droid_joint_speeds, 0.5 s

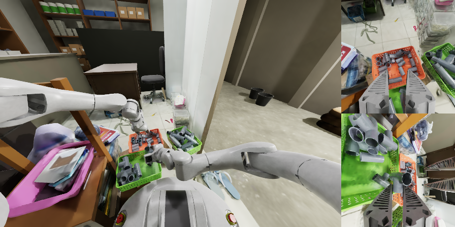R joints 2 -25 -98 -115 -12 -63 11, 495 158 139, 61 44 -66, 64 22 74, 36. L joints -50 53 121 -100 -140 22 49, 605 235 204, 41 3 -91, 7 -100 -1, 65. Base. Camera 40 23 758, 84 0 -55, 0 -100 0

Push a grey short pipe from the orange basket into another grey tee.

[-0.33, -0.52, 0.25, -0.18, -0.10, 0.47, -0.46, 1.00, 0.04, 0.15, 0.21, -0.36, 0.24, -0.69, 0.11, 0.45, 0.000, 0.000, 0.000]
